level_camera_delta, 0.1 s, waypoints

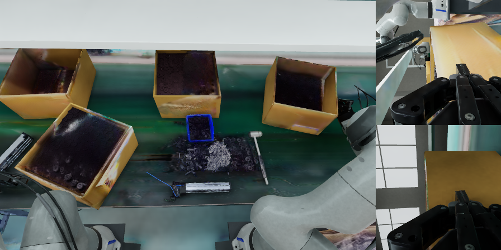R 744 813 629, -5 11 99, 1 99 -11, 0. L -577 803 208, 99 11 -11, -11 99 1, 0. Camera 942, 3 87 50, 100 -3 0

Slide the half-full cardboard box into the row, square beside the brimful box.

R460496529499498500501 L500500500500500500499
